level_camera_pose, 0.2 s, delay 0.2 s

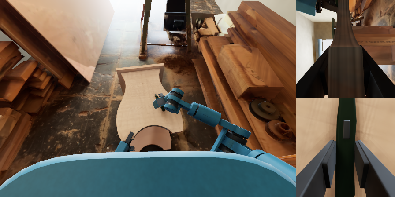R 83 727 488, -17 90 40, 91 -1 41, 21. L -105 766 280, 39 1 92, -1 100 0, 23. Base. Camera 1263, 0 81 59, 100 1 0
R521682372483590540591499541021 L474691320539501592499600500023 B500500500

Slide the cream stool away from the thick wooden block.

R521676372483590540591499541000 L472691320539501592499600500016
